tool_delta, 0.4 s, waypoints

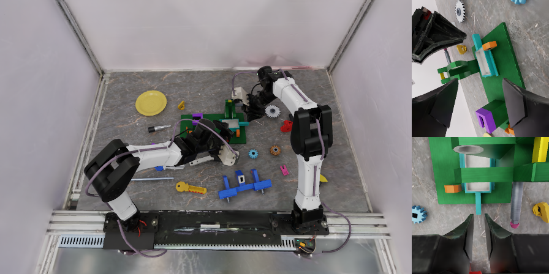R 149 885 578, -57 82 -1, 0 2 100, 18. L 44 853 481, 72 54 44, -29 81 -52, 70. Camera 962, -3 88 48, 100 3 0

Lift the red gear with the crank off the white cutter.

R501499499499500498499 L500500500500500500499
